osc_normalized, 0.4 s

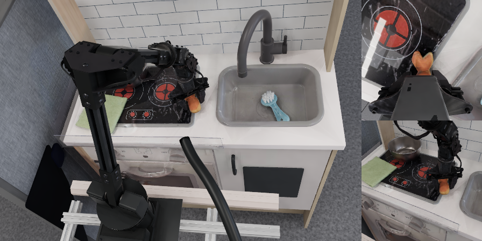R 294 -79 85, 2 0 -100, 54 -84 1, 33. Camera -190 -255 764, 52 24 -82, 15 -97 -18

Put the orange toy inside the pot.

[0.001, -0.001, 0.002, -0.009, -0.004, -0.002, 1.00]
